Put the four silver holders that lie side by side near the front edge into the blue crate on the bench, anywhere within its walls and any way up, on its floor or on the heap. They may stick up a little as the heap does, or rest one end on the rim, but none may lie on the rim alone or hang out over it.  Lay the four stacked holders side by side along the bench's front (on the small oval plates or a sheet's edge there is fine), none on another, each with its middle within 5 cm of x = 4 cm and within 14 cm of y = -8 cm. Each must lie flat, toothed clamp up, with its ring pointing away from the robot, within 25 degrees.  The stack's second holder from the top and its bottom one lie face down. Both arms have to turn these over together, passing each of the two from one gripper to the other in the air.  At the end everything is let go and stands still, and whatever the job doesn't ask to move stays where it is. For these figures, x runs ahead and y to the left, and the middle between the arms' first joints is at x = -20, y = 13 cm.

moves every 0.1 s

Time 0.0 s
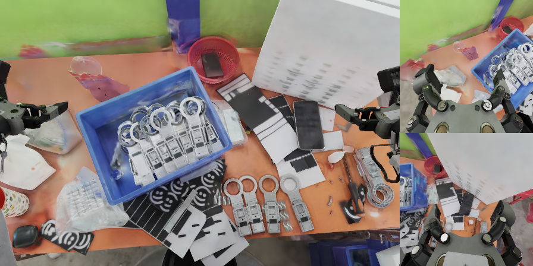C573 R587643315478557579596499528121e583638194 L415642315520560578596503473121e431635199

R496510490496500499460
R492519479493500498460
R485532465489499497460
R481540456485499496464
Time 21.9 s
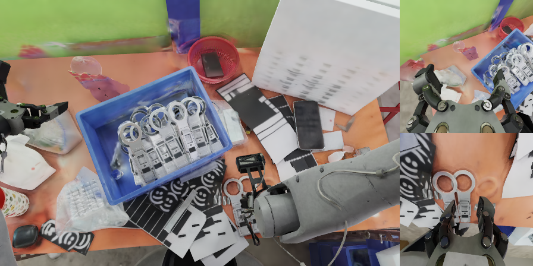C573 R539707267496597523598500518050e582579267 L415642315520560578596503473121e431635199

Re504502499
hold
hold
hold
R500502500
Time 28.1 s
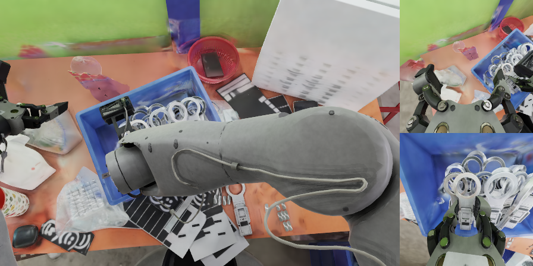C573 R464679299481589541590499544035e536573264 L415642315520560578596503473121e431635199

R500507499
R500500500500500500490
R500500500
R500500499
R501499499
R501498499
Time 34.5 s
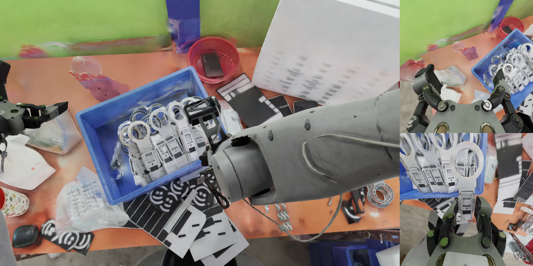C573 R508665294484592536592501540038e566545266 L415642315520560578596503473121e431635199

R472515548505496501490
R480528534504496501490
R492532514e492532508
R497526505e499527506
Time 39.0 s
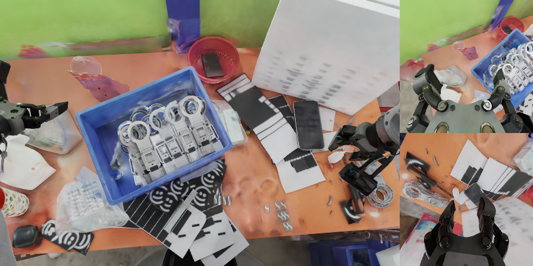C573 R591678292480598497417484553054e581546264 L415642315520560578596503473121e431635199

R558514495499468493500
R557514494498468493500
R553518493498468493500
R550522493498468493500e507531504
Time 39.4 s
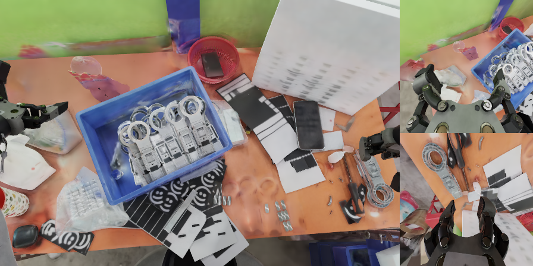C573 R613684290493599489401494508054e582557266 L415642315520560578596503473121e431635199

R537529490498472494500e505532503
R526534489499476495500
R513531490499486497500
R505525493499495499500
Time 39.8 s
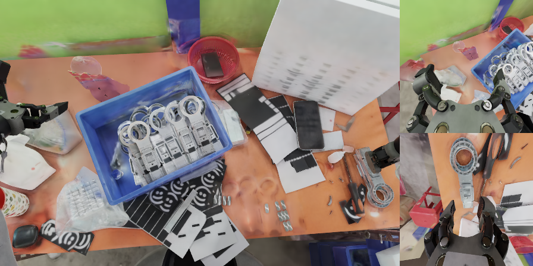C573 R622694287503599487402500481054e582568267 L415642315520560578596503473121e431635199

R501514498
R500506498
hold
hold
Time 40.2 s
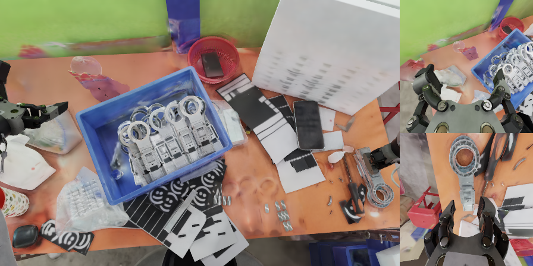C573 R623697287503599487402500480054e583571267 L415642315520560578596503473121e431635199

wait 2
R499504498499497500500
R499508497499494500500
R498512498499495500500
R499513499499497500500
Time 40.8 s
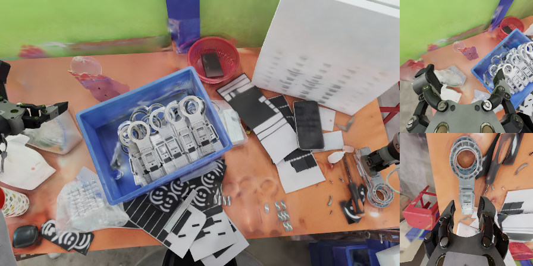C573 R622701286504599487403500475054e582574267 L415642315520560578596503473121e431635199

R499511499
R499508499
R500504499
hold
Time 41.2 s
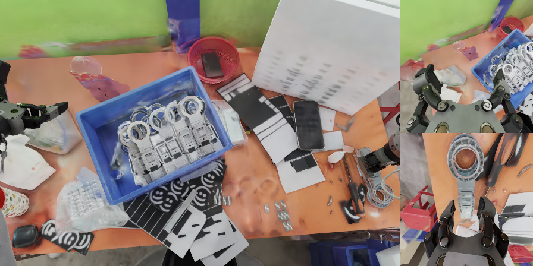C573 R622703286504599486404500474054e583577267 L415642315520560578596503473121e431635199

hold
hold
hold
R499500500500500500466
R499499500500500500466
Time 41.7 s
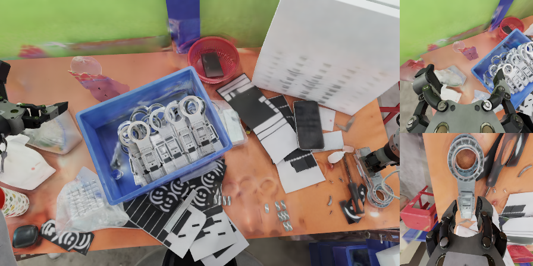C573 R622703286504599486403500474041e583577267 L415642315520560578596503473121e431635199

R499499500500500500477
R500499500500500500483
R500490501500500500483
R500481501500500500483
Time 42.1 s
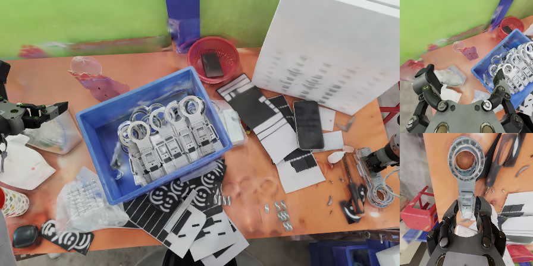C573 R622702286503599486403500474038e582576267 L415642315520560578596503473121e431635199

R497473503499512497490
R493469503497525495490
R487468503496529494490
R486469503496530493490
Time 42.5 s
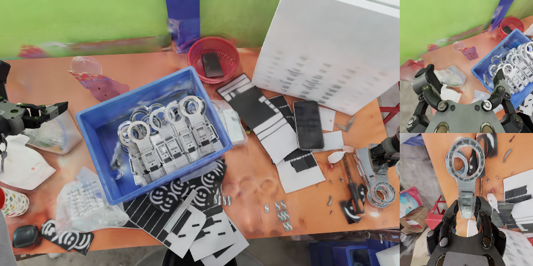C573 R620690286506598479401508508038e581564268 L415642315520560578596503473121e431635199

R483472499496531493490
R482475496497530493490e500475497
R480477493497530493490e500476496
R478479491497531494490
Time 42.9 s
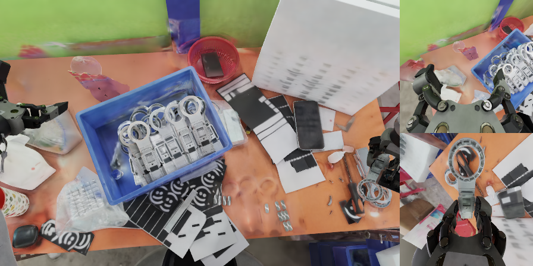C573 R614681284506596472413519546038e580556267 L415642315520560578596503473121e431635199

R478479489496531494490
R477479489496531494490
R478482490496531494490
R479484489496530494490
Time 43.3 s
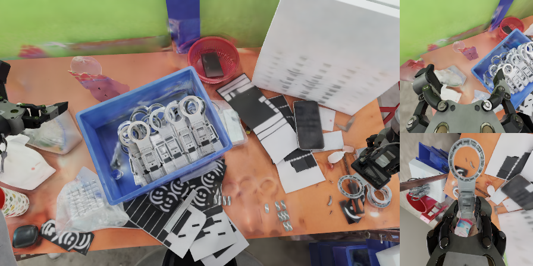C573 R605673279500594465445529578038e579549265 L415642315520560578596503473121e431635199

R479489488496530494490e505487495
R479493488496531494490e505490495
R478498487498532496490
R481502486500531496490
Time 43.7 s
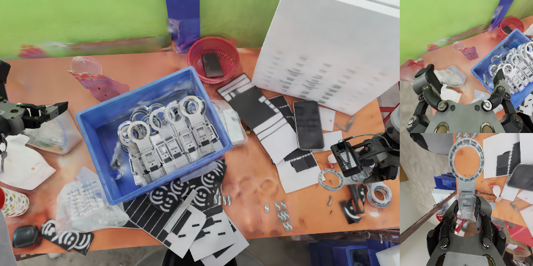C573 R595671275489593464494536593038e579545264 L415642315520560578596503473121e431635199

R483506485502531495490
R483509484503531494490
R483514482503531494490
R483517481503530494490
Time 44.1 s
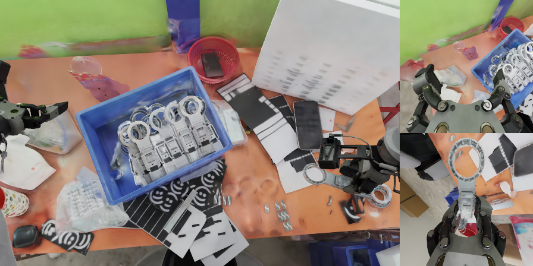C573 R587676270481596477539529587038e575543264 L415642315520560578596503473121e431635199

R484521480503530493490
R483524479503530493490e503506502
R482526479504530494490e510508502
R481526479505531495490
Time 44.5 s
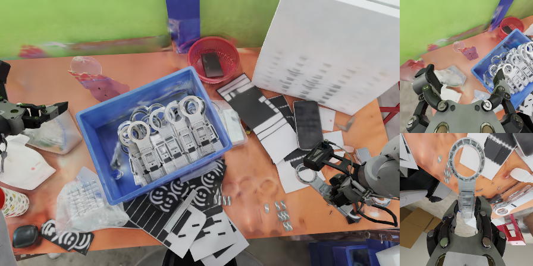C573 R582684266484598491572518567038e575545265 L415642315520560578596503473121e431635199

R484527480505531495490
R485529481505531495490
R489533484505531495490
R490536485505531496490e528539501
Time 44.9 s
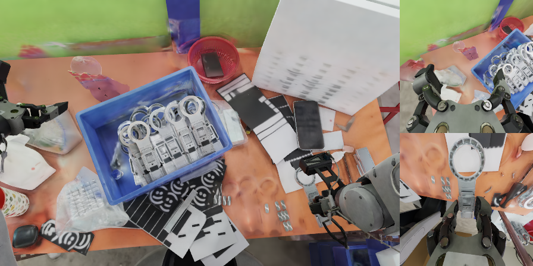C573 R577698261494599509597504524038e580556267 L415642315520560578596503473121e431635199

R493537487504531496490e531543498
R494537490504532497490
R496526494502518499490
R497517494500505500490
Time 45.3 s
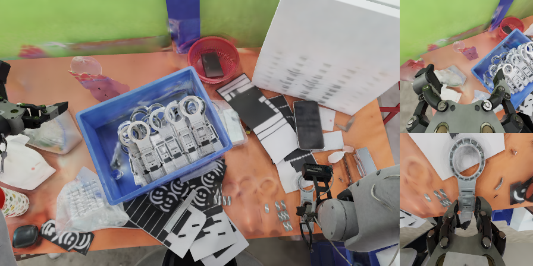C573 R575709258501599514600500491038e588570266 L415642315520560578596503473121e431635199

R500509499
R500506499
R500503500
hold
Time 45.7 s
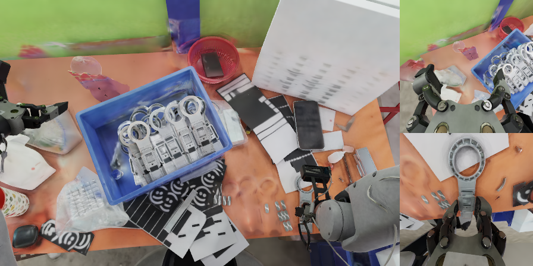C573 R575711257501599514600500491038e588572266 L415642315520560578596503473121e431635199

hold
hold
R500500500500500500517
R500500500500500500517
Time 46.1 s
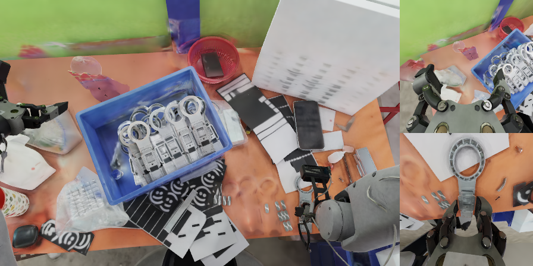C573 R575711257501599514600500491045e588572266 L415642315520560578596503473121e431635199

R500491499500500500514
R500482498
R505466505505490500500
R510454512510480499500
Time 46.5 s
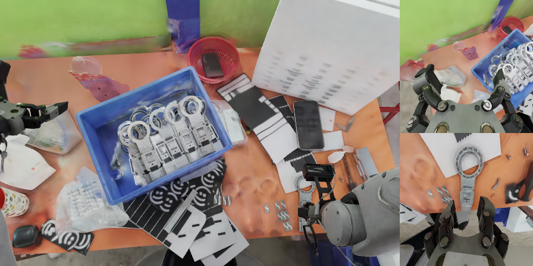C573 R576702259500598519600500501053e588564265 L415642315520560578596503473121e431635199

R515451516512475498500
R518454518513473497500e497458493
R529462525509477498500e502463490
R538469530505483500500
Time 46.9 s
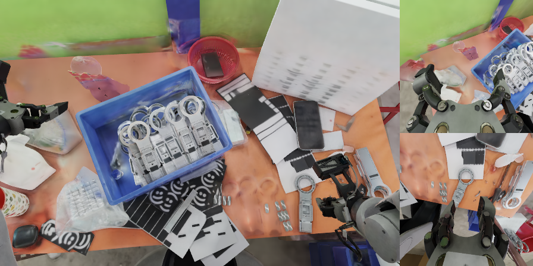C573 R581687265492595531594497533053e586550264 L415642315520560578596503473121e431635199

R550478538501491501500
R554486540496496501500
R556493543492501500500
R555498543490503499500e516506496
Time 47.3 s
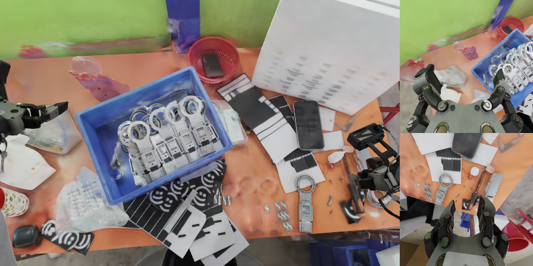C573 R603682281487597521592503540053e589546261 L415642315520560578596503473121e431635199

R548513541489507496500e514524503
R542527538489511493500
R528537528491509494500
R520540519493506496500
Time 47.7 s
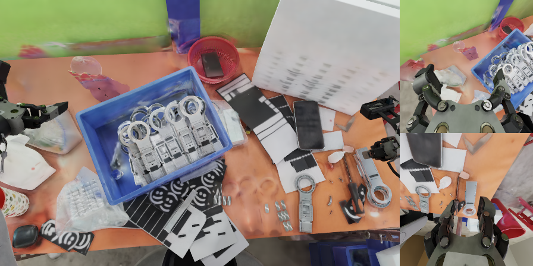C573 R618692295497600509596501528053e592558263 L415642315520560578596503473121e431635199

R510534507496503498500
R505526501
R502513497e506512498
R501505498e506504497
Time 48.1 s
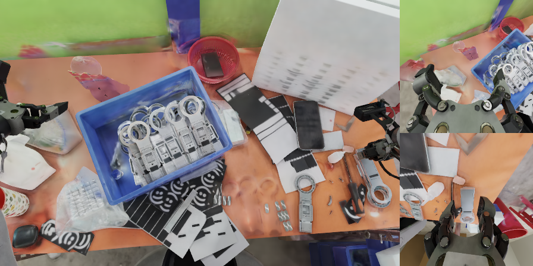C573 R619700296498600507596500526053e593568264 L415642315520560578596503473121e431635199

hold
hold
R502499499
R502499499
